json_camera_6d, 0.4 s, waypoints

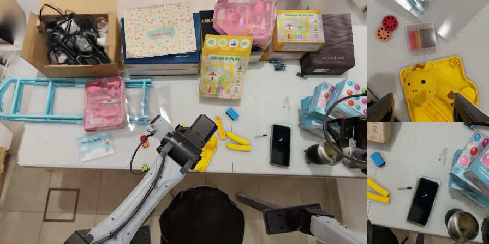R 402 0 481, -8 -22 97, 99 -14 5, 98. L -38 61 644, -24 -8 97, 67 -73 11, 55. Camera 789, 0 -25 -97
{"right": {"position": [0.402, 0.000, 0.481], "rotation": [-0.128, -0.964, -0.234, 0.988, -0.143, 0.050], "gripper": 0.098}, "left": {"position": [-0.038, 0.061, 0.644], "rotation": [-0.701, -0.674, -0.233, 0.671, -0.734, 0.107], "gripper": 0.055}}

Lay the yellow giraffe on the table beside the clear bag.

{"right": {"position": [0.402, 0.000, 0.481], "rotation": [-0.128, -0.964, -0.234, 0.988, -0.143, 0.050], "gripper": 0.098}, "left": {"position": [0.050, 0.054, 0.710], "rotation": [-0.853, -0.434, -0.292, 0.408, -0.901, 0.147], "gripper": 0.054}}
